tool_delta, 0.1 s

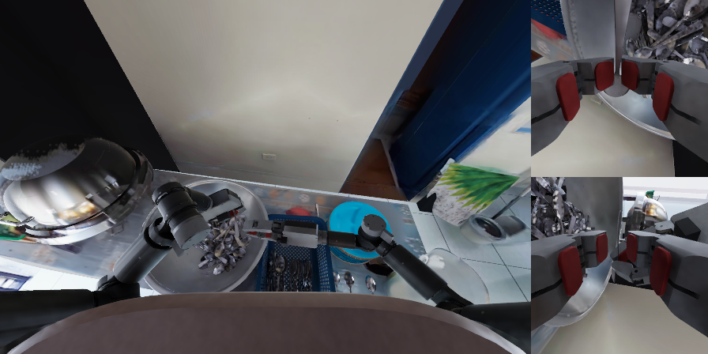R -74 665 289, -96 18 20, -19 -98 -1, 32. L -129 684 368, 17 91 39, -92 28 -26, 8. Base. Head 0 50. Camera 888, 0 77 63, 100 0 0

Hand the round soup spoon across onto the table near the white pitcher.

R498499506500499501498 L500500500500500500499 B500500500
